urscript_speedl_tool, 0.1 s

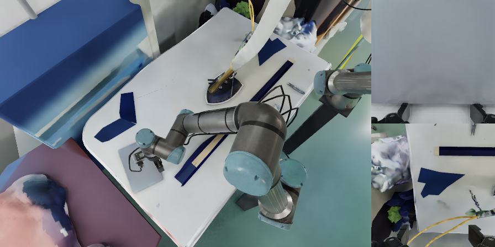R 565 688 961, -33 88 33, -68 2 -73, 88. L -188 1107 325, 1 100 0, -43 0 90, 88. Camera 1107, -4 90 43, 100 4 0

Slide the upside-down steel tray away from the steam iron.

speedl(in_tool([-0.071, 0.218, 0.122, -0.23, 0.24, -0.91]), a=5) # right
rq_move(0) # right
speedl(in_tool([0.134, -0.080, -0.002, -0.04, 0.02, 0.65]), a=5) # left
rq_move(0) # left
